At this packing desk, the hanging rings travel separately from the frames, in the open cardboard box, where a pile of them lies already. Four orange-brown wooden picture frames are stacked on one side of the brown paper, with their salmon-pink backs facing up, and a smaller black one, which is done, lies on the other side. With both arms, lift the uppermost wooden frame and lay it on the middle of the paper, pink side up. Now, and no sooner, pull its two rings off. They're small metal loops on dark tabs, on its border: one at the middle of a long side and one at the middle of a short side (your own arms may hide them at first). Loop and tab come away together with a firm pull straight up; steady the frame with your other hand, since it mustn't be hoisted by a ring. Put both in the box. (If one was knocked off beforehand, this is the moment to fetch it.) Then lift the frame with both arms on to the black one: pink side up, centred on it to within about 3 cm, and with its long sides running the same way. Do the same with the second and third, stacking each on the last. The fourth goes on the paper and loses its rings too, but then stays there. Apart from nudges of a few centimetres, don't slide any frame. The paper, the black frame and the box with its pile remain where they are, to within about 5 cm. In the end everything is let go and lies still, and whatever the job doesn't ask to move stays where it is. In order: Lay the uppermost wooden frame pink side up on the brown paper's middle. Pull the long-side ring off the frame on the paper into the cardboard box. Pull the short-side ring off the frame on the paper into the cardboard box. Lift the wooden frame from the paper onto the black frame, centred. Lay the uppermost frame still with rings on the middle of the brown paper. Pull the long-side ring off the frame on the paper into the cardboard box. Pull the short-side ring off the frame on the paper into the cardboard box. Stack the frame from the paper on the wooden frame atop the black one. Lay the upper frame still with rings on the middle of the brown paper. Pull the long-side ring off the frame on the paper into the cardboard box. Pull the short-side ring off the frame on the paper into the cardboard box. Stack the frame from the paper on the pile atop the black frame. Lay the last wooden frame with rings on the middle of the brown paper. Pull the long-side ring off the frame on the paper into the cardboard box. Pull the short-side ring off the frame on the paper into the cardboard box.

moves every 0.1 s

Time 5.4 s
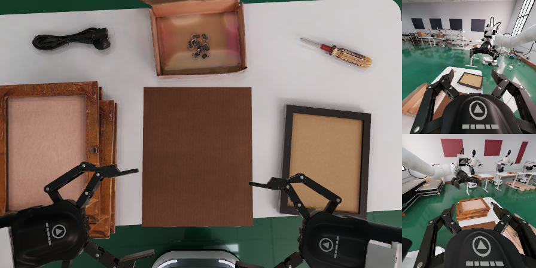C585 R511604229403516518518502598104e614594161 L488603235597510520521494402103e384598163

R496504501498501500460 L495504502499498501500
R493508502496502499460 L490508503497497502500
R485518503492503498460 L477518507493494504500
R479525504490504498460 L468525511491491506500
R472532506487503499467 L456534515488487508500
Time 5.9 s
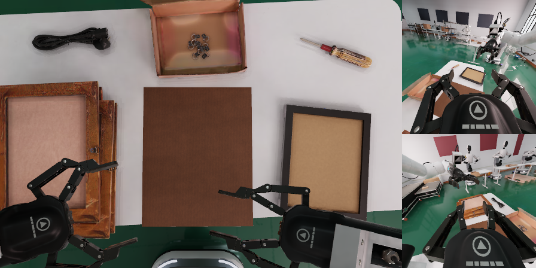C585 R505611231404520521524514596046e613596160 L479610238594518529531486406103e380594158

R467537506484502500479 L450540515486486510500e480472474
R463536508483502500492 L447543515485485511500e482470477
R461533509483502500500 L446542516486485511500
R461533510484502499500 L446542515486485510500
R461532510484503498500 L447542514485485510500
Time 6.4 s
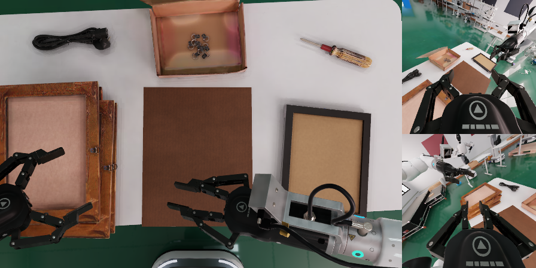C585 R488632235406529518530543585032e605602168 L453630246580542544557470424103e374583150

R462532511484504498500 L446542515486485510500
R461532510485504497500 L447539516487486511500
R461533510484505496500 L447537518487486510500
R461531510484506496500 L448534520488486510500
R461531511485507495500 L449533520488486510500
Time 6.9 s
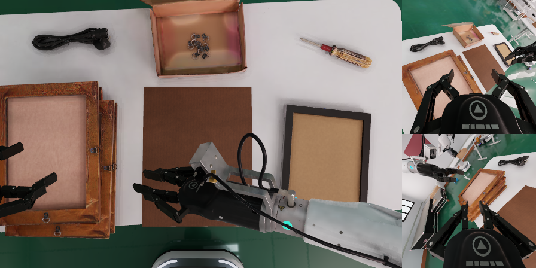C585 R471651239411542517542565563032e594605179 L426652252558566547580465451103e373578152

R461532511486508494500 L452533520488487510500
R460530511487509494500 L453532521488487509500
R459529510488509494500 L454531522488486509500
R459528508489509494500e465497527 L455531522488486509500
R460528509490509495500e461498525 L456531522488487509500
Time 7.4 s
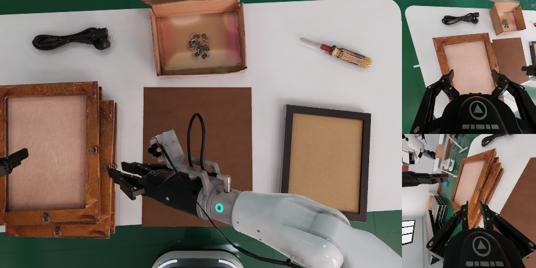C585 R454670244421557520561572533032e580605191 L398672259532586540595473482103e378579168

R466523507494505497500 L465528520490490506500
R471520505495502499500 L474524518493492504500
R478519500496501500500 L483522512496495502500
R482516498 L489520509
R489509496 L496512505
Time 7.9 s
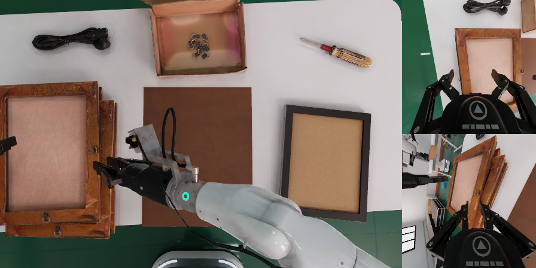C585 R444679247423560520563573527032e567607194 L385685263523591534597477494103e387579185

R495505496 L502503504
R498501498 L503498504
R499501498
R499501498
R499501498
R499501498
R499501498
R499501498
hold
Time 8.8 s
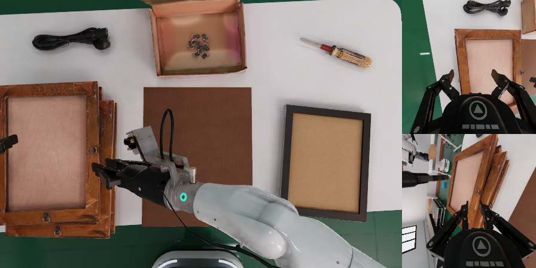C585 R443680246422560519563573526032e566608194 L386685264524591534597477494103e388578186

hold
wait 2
R500502498500499500500 L499503495498499500500
R500505496500498499500 L498505490497498500500
R500510497 L500509492
R499512499 L500513495
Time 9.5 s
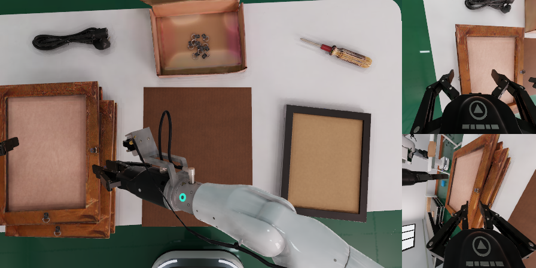C585 R443682245423561518563572528032e565608194 L385687262523592533597477496103e388579186

R497514499 L502515498
R495514499 L506516500
R491510499 L511512499
R488506499e491498504 L513509498498500498500
R487500500e493495506 L512504497e504501504
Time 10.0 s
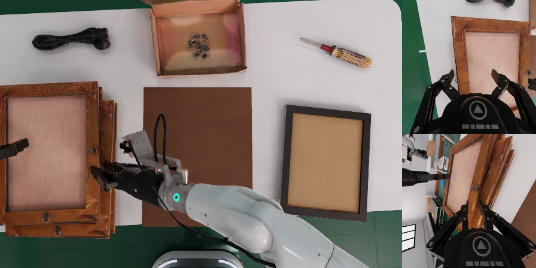C585 R439688244422561518563573527032e562610193 L388693262524592532597476497103e390582187

R490496503 L515499500499500498500
R493494503501500501500 L515498501500503498500
R493491503 L514500497499502498500
R490488503501500503500 L521497500500501496500e500503498
R488484504501500504500 L525496500500503495500
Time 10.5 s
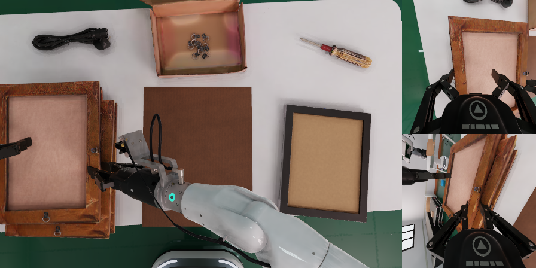C585 R438688244423561518563572528032e560609194 L390692262524592532597476496104e389582186

R486475505500501504500e501489510 L527490501500502495500
R484467506501502503500e502482515 L529482504500502495500e499497501
R484468508503500503500 L527486501500504495500e501497502
R483470510504499504500 L523494497499503495500
R484476509502500505500 L525497497499502495500
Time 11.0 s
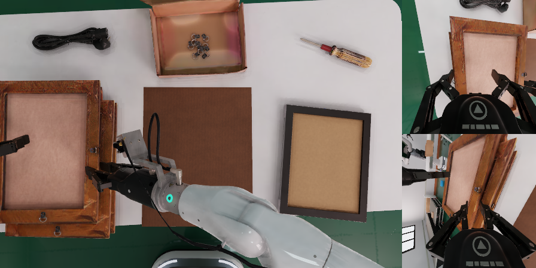C585 R438685244424562518565572526034e562605198 L390689264524591532597476496104e389581186

R485478507502500504500 L526497498499502495500
R484478505501501505500 L525497498499503495500
R483478504502500505500 L525497498499502495500
R484479505502500504500 L526497499499502495500
R483479505502500504500 L525497499499503495500
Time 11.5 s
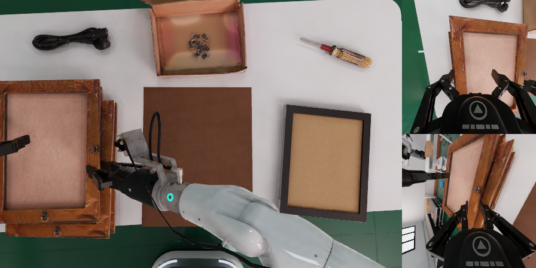C585 R438685245424563518565572525034e562605198 L391689263524592532597475496104e389581186

R483479504503499505500 L525497498499503495500
R483478504502499505500 L525496500500502495500e501502500
R483479505501501505500 L525496500500502495500
R483478505501501505500 L525497499499502495500
R482478504502500505500 L524497499499502495500
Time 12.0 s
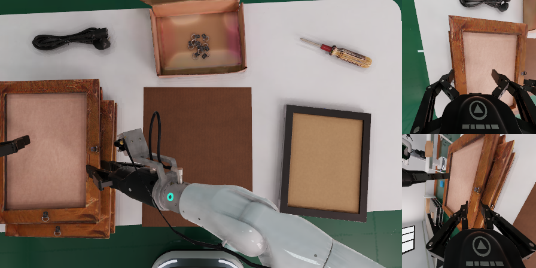C585 R438685245424562518565572526034e562605198 L391689263525592532597475496104e389581186

R483478504502500505500 L525497499500503495500
R483478504502500504500 L525497499500503495500
R483478503502500504500 L525497499500502495500
R483478504503499505500 L525496500499502495500
R483478505502499505500 L524496500499502495500
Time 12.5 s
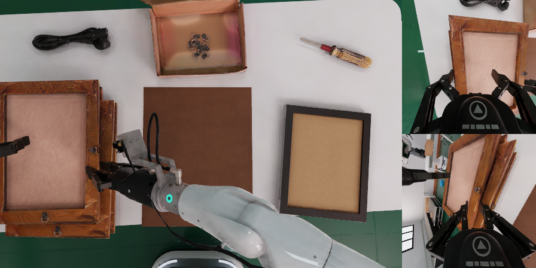C585 R438685244424562518565571527034e562605198 L390689263525592532597475496104e389581186

R484479506501501505500 L526495501500502495500e502502501
R484480505501500504500 L527496500500503495500e500503499
R483479503502499505500 L525498498499503496500
R482478504502500505500 L524497499499502495500
R483478504501501505500 L525495501500502495500
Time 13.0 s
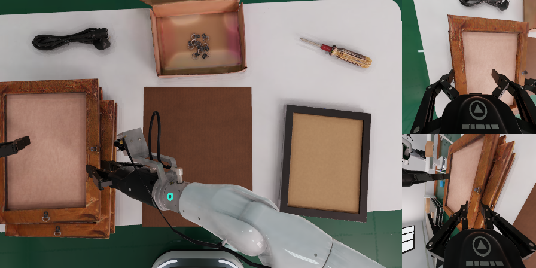C585 R438685245424562518565572526034e562605198 L390689263524592531597476496104e389581187

R483479503502500505500 L526495501500502495500
R483479503502500505500 L525496500500503495500
R482478503502500505500 L525497500500502495500
R483479503502500504500 L526496500500502495500
R483479503502499504500 L526496500500503495500
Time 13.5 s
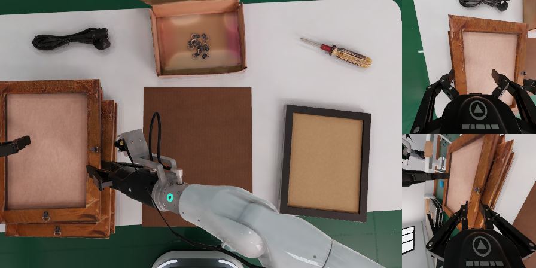C585 R438685245424563518565571525034e562605198 L391689263524592532597476496104e388581186

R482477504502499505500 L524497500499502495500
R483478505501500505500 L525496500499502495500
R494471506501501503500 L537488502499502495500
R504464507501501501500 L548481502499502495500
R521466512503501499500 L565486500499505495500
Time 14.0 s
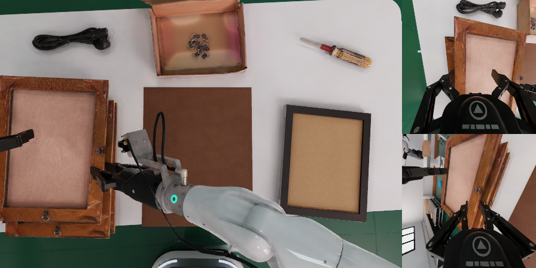C585 R443682244426565518567570523034e566602199 L397684267524591533597475498104e388582184

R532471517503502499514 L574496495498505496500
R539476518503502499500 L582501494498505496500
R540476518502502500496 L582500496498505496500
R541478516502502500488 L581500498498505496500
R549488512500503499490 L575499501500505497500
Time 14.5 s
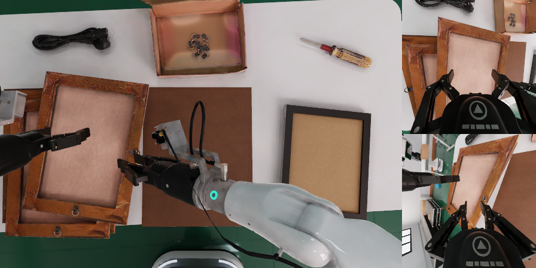C585 R463675248429567520570567523039e581594198 L431683267530591530595470496104e391586186

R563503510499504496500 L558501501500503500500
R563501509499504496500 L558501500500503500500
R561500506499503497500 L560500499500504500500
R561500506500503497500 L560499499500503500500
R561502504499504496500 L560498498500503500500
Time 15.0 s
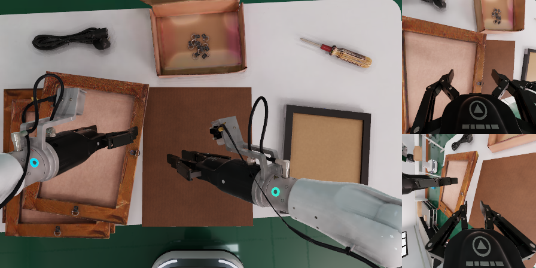C585 R490675250433571522574564520038e597589191 L458684268530591529595471494104e401590193

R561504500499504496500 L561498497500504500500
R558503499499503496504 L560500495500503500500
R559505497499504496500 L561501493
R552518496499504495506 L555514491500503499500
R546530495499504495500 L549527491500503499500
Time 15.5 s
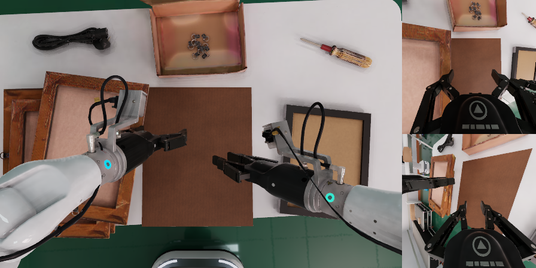C585 R516680249439576524580558517042e607586182 L484686266531591529595470491104e415595200

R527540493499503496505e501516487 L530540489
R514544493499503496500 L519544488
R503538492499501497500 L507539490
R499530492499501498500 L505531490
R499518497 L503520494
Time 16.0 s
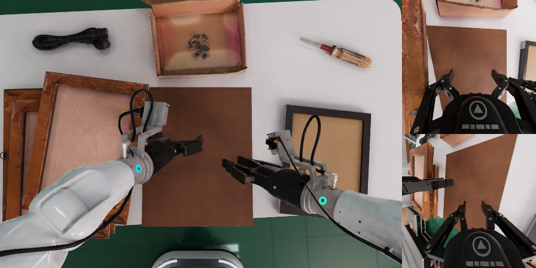C585 R521697247445579526583554514046e605593179 L492703264532591528595470490104e422603197

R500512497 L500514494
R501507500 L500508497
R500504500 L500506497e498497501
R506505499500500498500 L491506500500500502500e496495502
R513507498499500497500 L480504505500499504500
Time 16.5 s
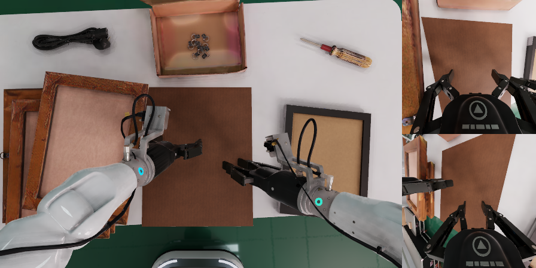C585 R522701245446580525584552514046e605594178 L491706262531591527595471490104e422603197

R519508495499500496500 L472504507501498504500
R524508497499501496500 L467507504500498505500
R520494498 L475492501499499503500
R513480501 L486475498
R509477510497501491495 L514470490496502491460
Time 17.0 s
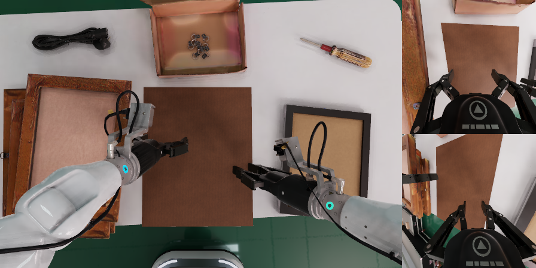C585 R530700242451584522587548509045e605590180 L484702262529592526596473491099e418601198

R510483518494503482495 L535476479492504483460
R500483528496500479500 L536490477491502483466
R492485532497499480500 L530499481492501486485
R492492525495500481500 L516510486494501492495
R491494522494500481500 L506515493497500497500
